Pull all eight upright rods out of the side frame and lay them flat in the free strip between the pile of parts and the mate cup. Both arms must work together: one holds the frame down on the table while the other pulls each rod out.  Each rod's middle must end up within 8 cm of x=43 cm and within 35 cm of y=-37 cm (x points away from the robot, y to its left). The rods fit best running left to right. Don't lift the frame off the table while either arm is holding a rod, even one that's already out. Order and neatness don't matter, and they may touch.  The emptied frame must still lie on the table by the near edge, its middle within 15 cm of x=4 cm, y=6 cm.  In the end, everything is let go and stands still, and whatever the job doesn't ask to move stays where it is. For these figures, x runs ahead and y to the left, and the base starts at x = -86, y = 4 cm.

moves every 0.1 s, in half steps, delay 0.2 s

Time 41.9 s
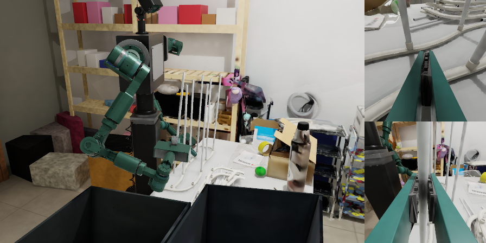C520 R495636565515503599598509485010e418616499 L521696643561535429425500434000e442618732 E485558

R602506404458508499491 L495512502
R603512402455508498491 L495510504
R602522400453508497491 L495510502
R600530401452508500491 L493510503
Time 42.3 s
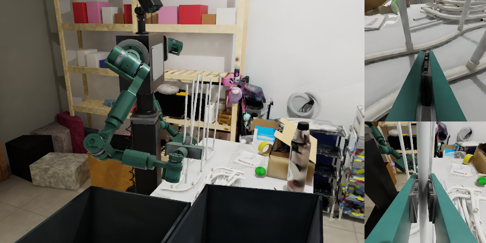C520 R513638548521533592597503477010e429611484 L521696643561535429424500434000e442618732 E485558

R599538402452508500491 L493510505
R599544402451508498491e580468464 L495510504
R598548404452510500491e578472474 L495512502
R596550405452510500491 L495512502
